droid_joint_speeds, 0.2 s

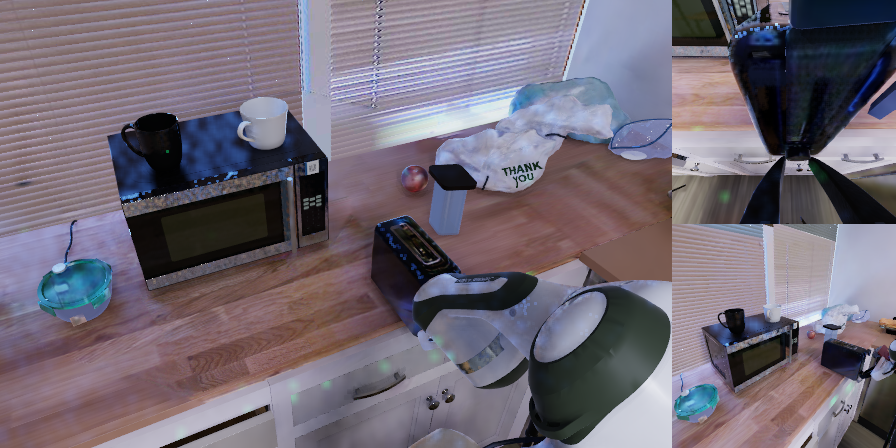R joints 18 -32 -75 -163 8 176 -22, 338 -314 27, 59 -1 -81, -2 -100 0, 34. Camera -191 181 848, 71 -34 -62, -43 -90 0

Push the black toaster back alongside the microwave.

[-0.14, -0.01, 0.17, -0.01, -0.01, -0.05, 0.06, 0.77]
